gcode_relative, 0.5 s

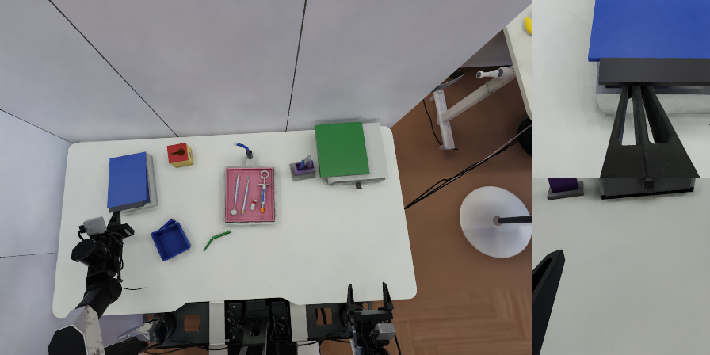R 120 -335 110, 100 -3 -3, -3 -100 -7, 97. L 379 417 92, 88 13 -46, 15 -99 1, 0. Camera 286 -58 960, 20 0 -98, -5 -100 -1

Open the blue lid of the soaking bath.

T2 G91 G1 X58.1 Y8.1 Z72.3 A0.0 B0.0 C0.5 S0.0
